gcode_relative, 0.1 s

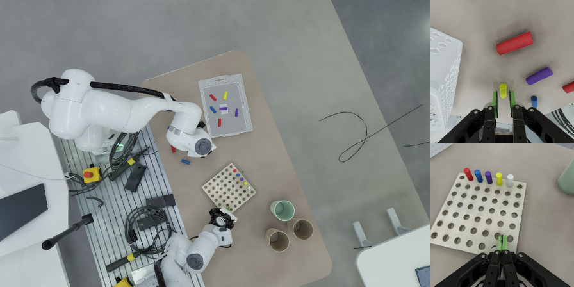R 419 -152 35, 54 34 -77, 52 -85 0, 0. L 387 272 32, -7 42 -90, -94 -34 -8, 24. Camera 406 -19 1437, 5 13 -99, 94 -35 0

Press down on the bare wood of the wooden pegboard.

T1 G91 G1 X-0.2 Y-0.3 Z-2.3
T2 G91 G1 X0.0 Y0.0 Z0.0 A0.0 B0.0 C0.0 S24.1
